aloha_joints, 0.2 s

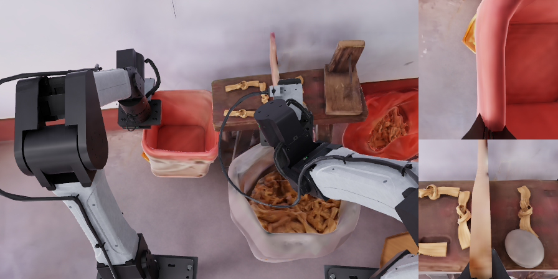R joints 40 93 36 16 29 21, 348 -46 486, 82 5 -57, 9 -100 3, 7. L joints 7 118 66 -31 -7 4, 367 298 380, 11 14 -98, 8 -99 -13, 2. Camera 3 6 1135, 39 14 -91, 6 -99 -13
[0.122, 2.058, 1.149, -0.536, -0.126, 0.064, 0.02, 0.698, 1.631, 0.631, 0.287, 0.504, 0.359, 0.07]

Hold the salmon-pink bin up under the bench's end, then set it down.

[0.088, 2.043, 1.184, -0.557, -0.131, 0.002, 0.00, 0.686, 1.647, 0.626, 0.329, 0.501, 0.370, 0.00]
